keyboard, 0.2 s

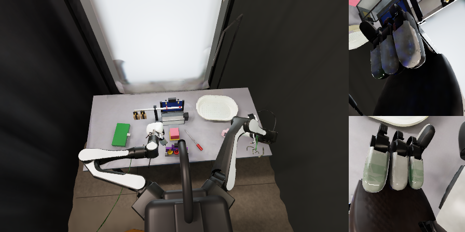R 494 1055 590, 39 31 87, 73 -68 -8, 32, tips 33 98 73, 37 44 78, 25 72 2, 41 69 -11, 56 66 -23. L -56 1013 431, 67 73 13, -23 4 97, 40, tips 28 -107 74, 31 -44 82, 11 -76 7, 25 -76 -5, 40 -76 -18. Camera 1219, 1 87 50, 100 -1 0

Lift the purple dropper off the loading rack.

R> z6 L> d39 f11 s7 i2 e6 l4 z7
